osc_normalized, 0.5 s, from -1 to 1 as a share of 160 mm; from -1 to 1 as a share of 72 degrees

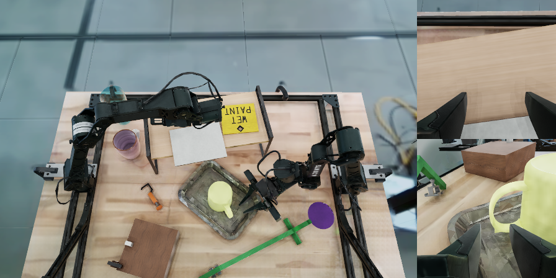R -85 -101 60, -49 83 -27, 87 48 -10, 25. L 179 105 199, 50 14 -85, 9 -99 -11, 49. Camera -312 4 1072, 43 1 -91, 1 -100 -1

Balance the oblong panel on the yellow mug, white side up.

[0.000, 0.000, 0.000, 0.000, 0.000, 0.000, 0.37, 0.013, 0.458, 0.096, 0.053, 0.179, -0.172, -0.24]
